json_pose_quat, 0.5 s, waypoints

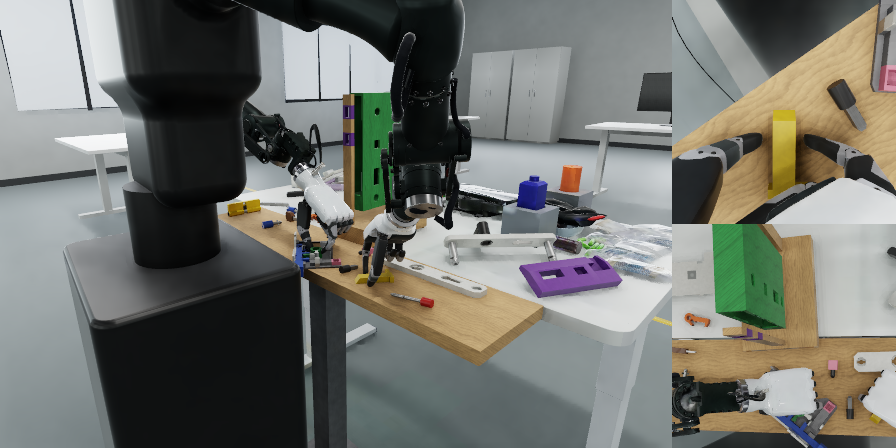R 241 -200 11, -22 13 -97, 47 88 1, 34, tips -3 109 205, -4 163 211, -13 120 143, -34 125 145, -52 130 146. L 229 -47 23, -28 -9 -96, 24 -97 2, 26, tips 11 112 206, 12 159 210, 20 120 144, 41 126 145, 59 131 145. Camera -231 -769 348, 55 78 -30, 81 -58 -1
{"right": {"position": [0.241, -0.200, 0.011], "rotation": [0.123, -0.242, -0.962, -0.035], "gripper": 0.034, "thumb": [-0.003, 0.109, 0.205], "index": [-0.004, 0.163, 0.211], "middle": [-0.013, 0.120, 0.143], "ring": [-0.034, 0.125, 0.145], "little": [-0.052, 0.130, 0.146]}, "left": {"position": [0.229, -0.047, 0.023], "rotation": [0.027, 0.982, 0.118, -0.143], "gripper": 0.026, "thumb": [0.011, 0.112, 0.206], "index": [0.012, 0.159, 0.210], "middle": [0.020, 0.120, 0.144], "ring": [0.041, 0.126, 0.145], "little": [0.059, 0.131, 0.145]}}

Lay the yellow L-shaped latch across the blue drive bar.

{"right": {"position": [0.242, -0.195, 0.036], "rotation": [0.125, -0.246, -0.961, -0.030], "gripper": 0.000, "thumb": [-0.003, 0.117, 0.203], "index": [-0.004, 0.155, 0.208]}, "left": {"position": [0.229, -0.047, 0.036], "rotation": [0.026, 0.982, 0.117, -0.142], "gripper": 0.032, "index": [0.012, 0.158, 0.210]}}
